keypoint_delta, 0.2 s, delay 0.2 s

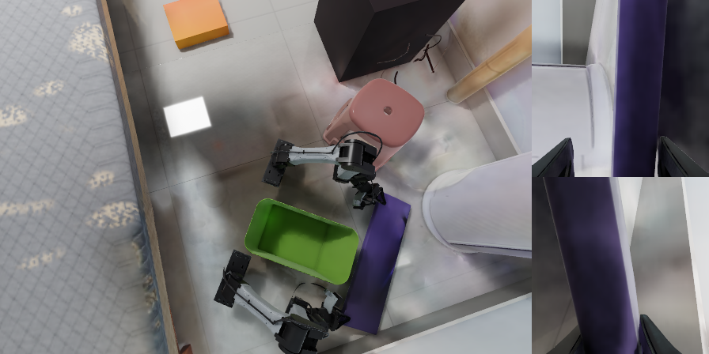R 332 1119 -379, 94 32 -11, 28 -92 -27, 29. L 511 1105 98, 71 27 -65, -31 95 6, 53. Camera 1180, 0 98 19, 100 0 0

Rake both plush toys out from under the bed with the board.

R497500505506474481491526502 L510512499493497492486504487
